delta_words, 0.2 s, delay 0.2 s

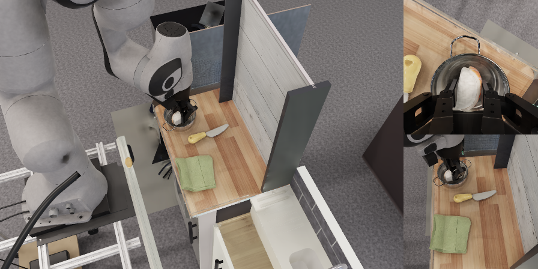R -72 915 704, 0 100 -1, -74 1 67, 29. Camera 947, 0 82 57, 100 1 0

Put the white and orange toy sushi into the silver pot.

R right 1 down 3 away 1 tipaway 0 close 29
